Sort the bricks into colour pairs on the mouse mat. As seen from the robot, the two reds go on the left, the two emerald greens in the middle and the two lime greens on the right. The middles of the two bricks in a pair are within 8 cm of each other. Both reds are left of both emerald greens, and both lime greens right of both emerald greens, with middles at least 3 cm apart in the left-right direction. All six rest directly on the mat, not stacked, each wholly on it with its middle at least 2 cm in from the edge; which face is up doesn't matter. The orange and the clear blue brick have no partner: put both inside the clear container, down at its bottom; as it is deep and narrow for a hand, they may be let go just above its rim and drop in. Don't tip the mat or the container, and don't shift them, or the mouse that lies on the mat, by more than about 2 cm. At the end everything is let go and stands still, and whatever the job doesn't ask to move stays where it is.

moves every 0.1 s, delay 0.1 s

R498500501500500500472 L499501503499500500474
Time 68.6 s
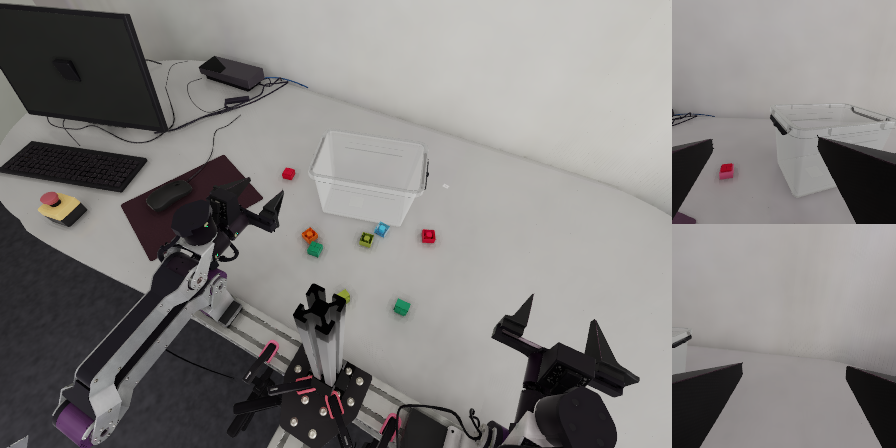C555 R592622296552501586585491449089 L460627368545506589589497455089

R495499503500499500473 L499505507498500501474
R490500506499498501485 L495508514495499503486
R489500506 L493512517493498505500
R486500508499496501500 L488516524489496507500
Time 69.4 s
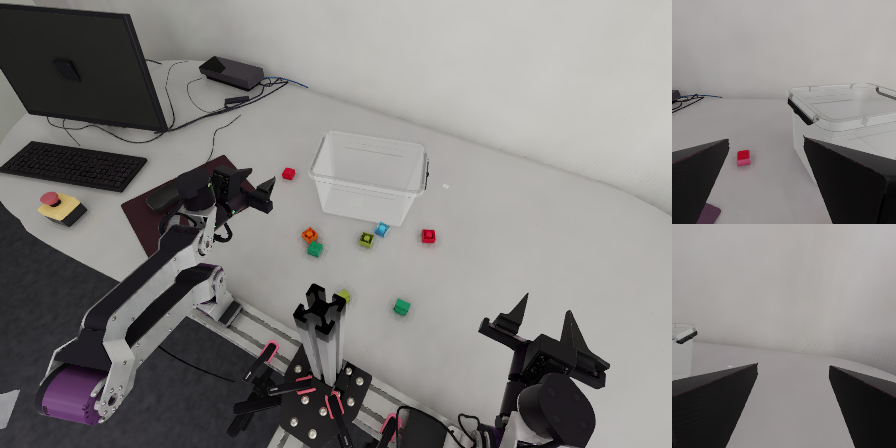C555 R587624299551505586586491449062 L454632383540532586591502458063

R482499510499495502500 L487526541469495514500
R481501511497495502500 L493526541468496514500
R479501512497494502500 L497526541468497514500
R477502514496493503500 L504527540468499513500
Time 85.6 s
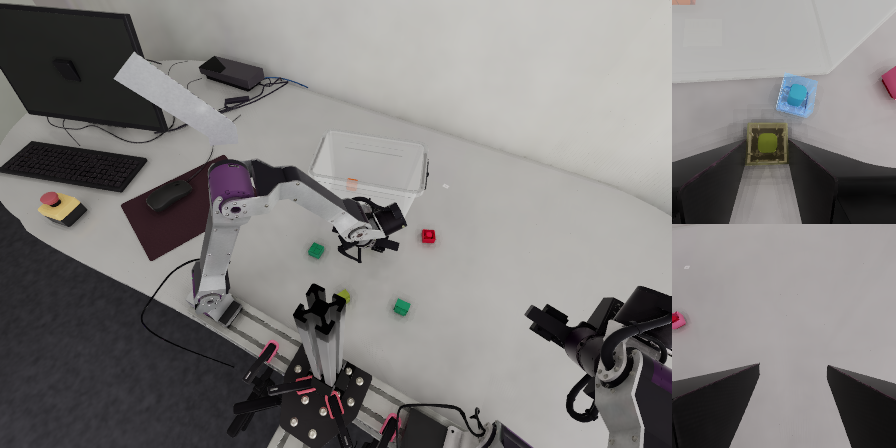C555 R598634289536583543577500436059 L521676363518587547594499467031

hold
R496501504500500500495 L497492496
R492501508500500500495 L495483490
R484502516500498499500 L483473487501497500490
R478504522500497499500 L474466486502495498490
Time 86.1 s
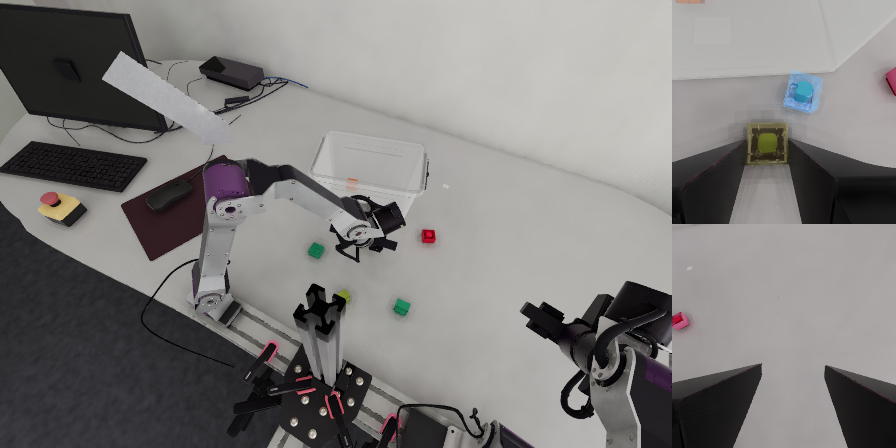C555 R596634291536582544577501436054 L518674361515587546595500469031

R470507529500495498500 L454470493501491499490
R466511532500493498500 L440476501501487498490
R457515539500490498500 L431483511501482499490
R452518543500490497500 L429486517501479499490
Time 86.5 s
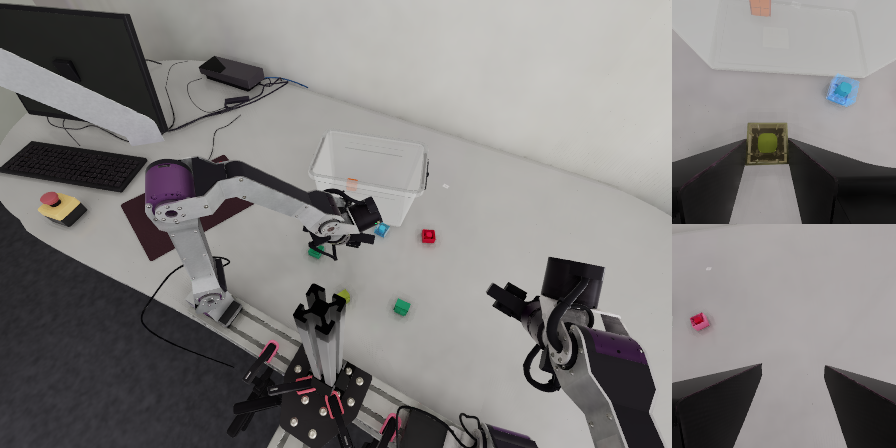C555 R585636302536580547579500439054 L500666360508587548599500483031

R445522547501487497500 L430489523502476499490
R444524549501486497500 L431492527502475499490
R444525549502487496500 L433496531501474499490
R445526550503488496500 L434497534501474499490
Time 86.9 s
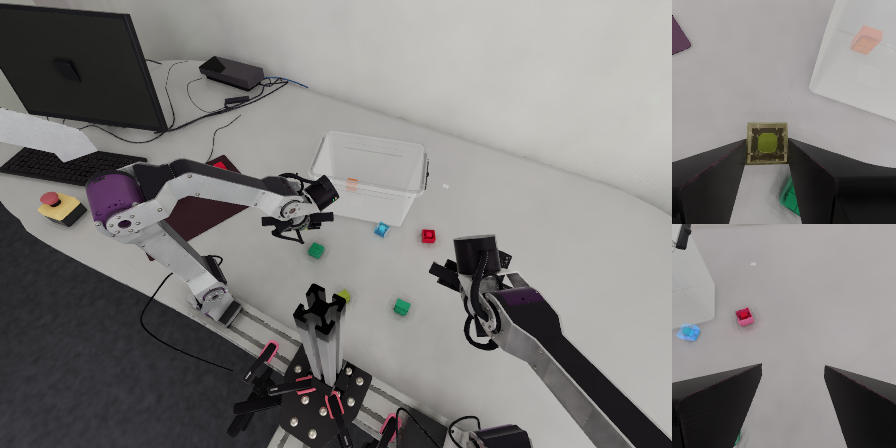C555 R565643321531577556588499452054 L473663369493587549599500515031

R446528550503488497500 L437500537501475499490
R448529550504488498500 L438502540502475499490
R450531551504489499500 L441506544501477500490
R452533551503491499500 L443509546500479500490
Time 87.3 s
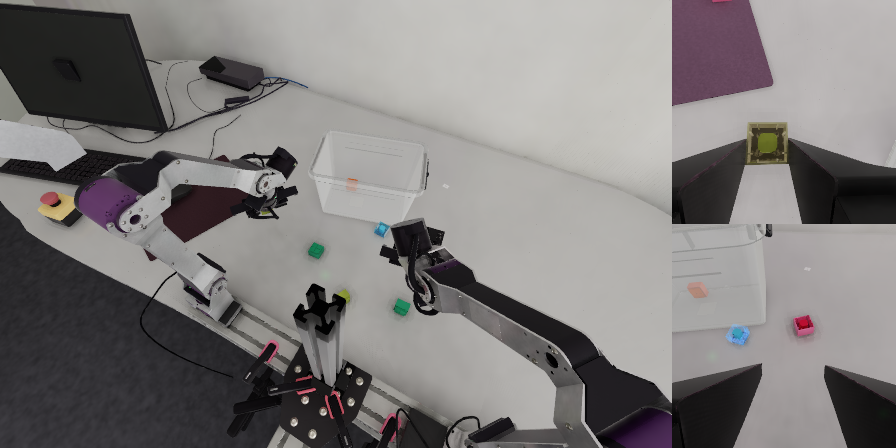C555 R545652340523572566594500467054 L448664383477587544589499546031

R461533546502494499500 L450514546500483500490
R469531542502495499500 L455519545500487500490
R483524530501497499500 L470523531499493500490
R492519521 L482524518499496501490
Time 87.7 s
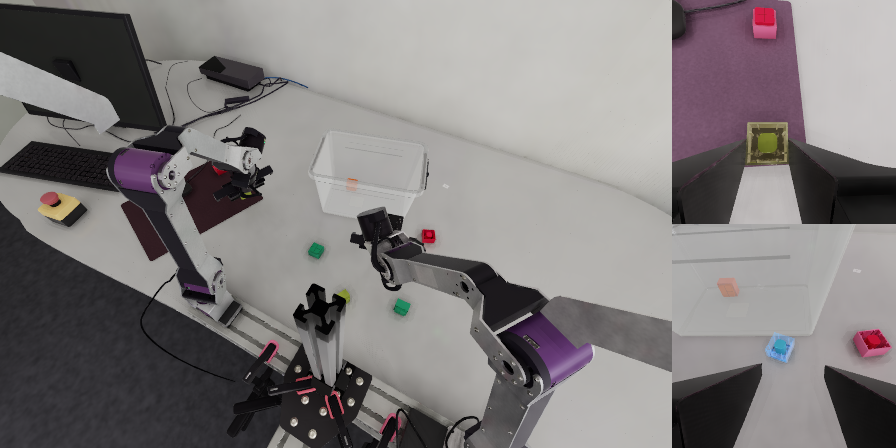C555 R531664359518569570597500475054 L428670402469587539577499564031

R498510510 L493518509
R499502505 L496512505
R500499503 L498505504501500500515
R500498503 L499502504501500500515
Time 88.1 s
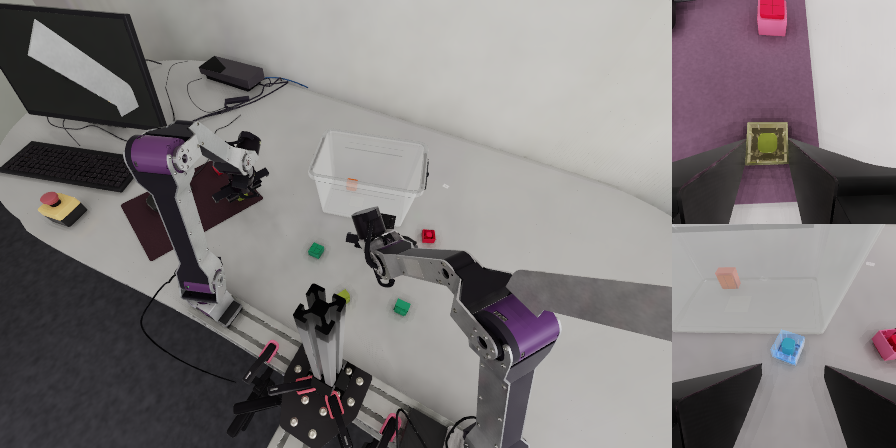C555 R530667360518570569597499476054 L426676404468587538576500565032

R501498503 L500501502500500500512
R501499501
L501498502
L500498502
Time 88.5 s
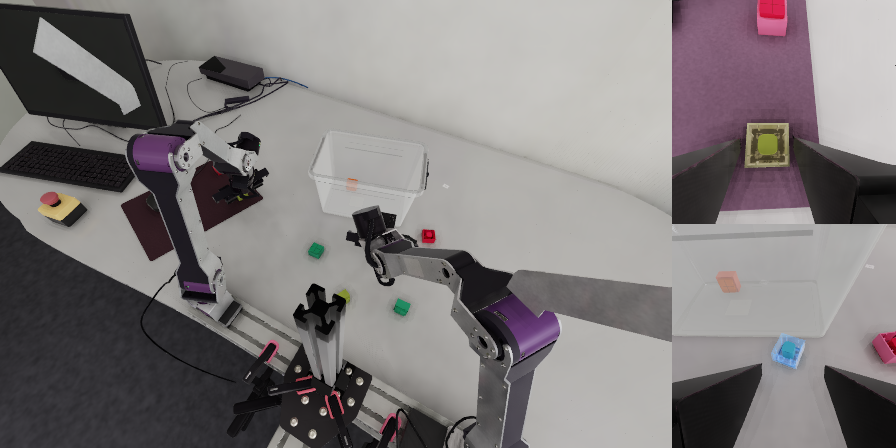C555 R530666361518569570597500476054 L426676404468587538576500565045

L500498502
L500498501
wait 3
R500504505
R500509510
R501518519
R503526524
R504524521
